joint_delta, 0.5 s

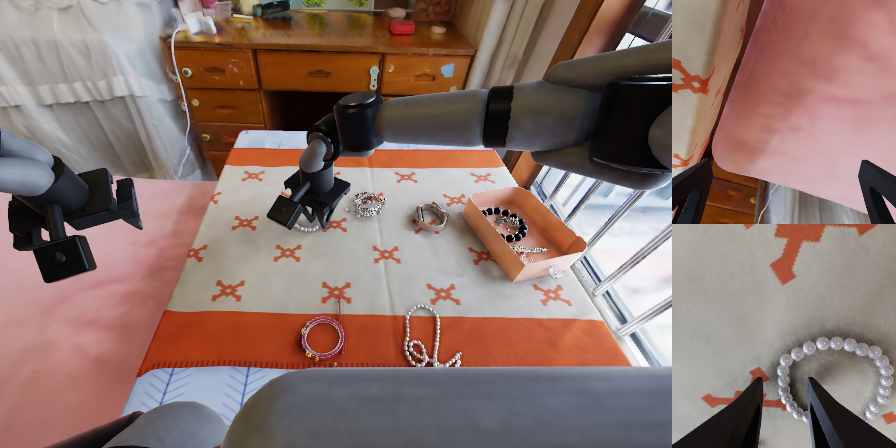R joints -73 12 -77 -85 -13 8 -76, 475 91 15, -1 1 -100, 54 84 0, 27. L joints 59 91 96 -111 14 -65 -99, 361 400 106, 23 10 -97, -43 90 -1, 89. Torso joints 455. Base. Camera 65 61 438, 69 -1 -73, -1 -100 0

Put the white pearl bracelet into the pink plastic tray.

R502498496502495502501483 B500500500
